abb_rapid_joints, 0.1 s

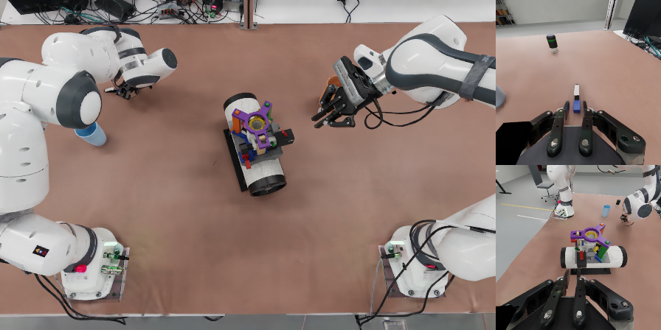R joints 35 -24 -4 -146 47 125 -101, 312 -180 320, -18 62 -77, 96 28 0, 17. L joints -24 45 8 -101 53 123 -138, 625 529 23, 11 76 -64, 99 -14 0, 30. Camera -87 14 1038, 35 0 -94, -1 -100 0
T_ROB_R: MoveAbsJ [35.1,-24.0,-3.8,-146.0,47.3,124.6,-100.7], vmax, fine, tool0;
T_ROB_R: g_MoveTo 16.9;
T_ROB_L: MoveAbsJ [-23.7,44.6,8.2,-101.4,53.3,123.0,-137.9], vmax, fine, tool0;
T_ROB_L: g_MoveTo 29.9;

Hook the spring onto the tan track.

T_ROB_R: MoveAbsJ [35.1,-24.2,-3.8,-146.0,47.2,124.6,-100.5], vmax, fine, tool0;
T_ROB_R: g_MoveTo 16.6;
T_ROB_L: MoveAbsJ [-23.5,45.3,8.2,-101.0,53.3,123.3,-138.6], vmax, fine, tool0;
T_ROB_L: g_MoveTo 30.4;
